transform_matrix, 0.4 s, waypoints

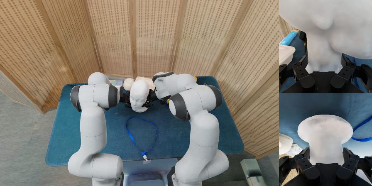R 518 31 93, 2 77 -64, -100 3 0, 78. L 520 62 96, -3 -96 -28, -100 3 0, 78. Camera -176 32 1198, 57 1 -82, 1 -100 -1
right matrix: -0.018 -1.000 0.025 0.518 -0.638 0.030 0.769 0.031 -0.770 -0.002 -0.639 0.093; gripper: 0.078
left matrix: -0.010 -0.999 -0.032 0.520 -0.283 0.034 -0.959 0.062 0.959 0.000 -0.283 0.096; gripper: 0.078

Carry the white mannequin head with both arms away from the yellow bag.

right matrix: 0.096 -0.988 -0.119 0.457 -0.623 -0.153 0.767 0.169 -0.776 0.001 -0.630 0.096; gripper: 0.038
left matrix: 0.043 -0.989 0.145 0.453 -0.275 -0.151 -0.949 0.200 0.960 0.001 -0.279 0.099; gripper: 0.038
